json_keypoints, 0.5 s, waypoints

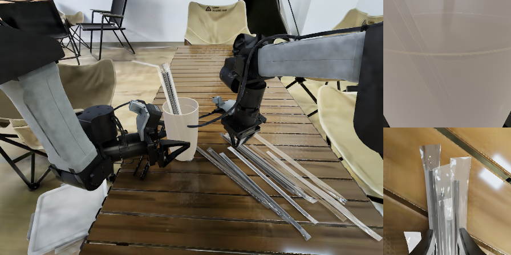R 457 -54 12, 11 6 -99, 62 -78 2, 21. L 399 104 71, 50 -86 -9, -86 -50 2, 77. Camera 10 16 387, 80 11 -59, 12 -99 -2
{"right": {"points": [444.0, -60.8, 131.5, 444.2, -38.0, 11.9, 469.8, -70.4, 12.9]}, "left": {"points": [338.5, 207.0, 81.5, 356.8, 79.2, 71.4, 440.4, 128.1, 69.8]}}

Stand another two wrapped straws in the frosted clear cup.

{"right": {"points": [410.5, -53.1, 304.4, 445.2, -3.2, 199.0, 470.2, -34.6, 200.0]}, "left": {"points": [338.4, 207.0, 81.5, 359.0, 80.6, 71.2, 438.1, 126.8, 69.7]}}
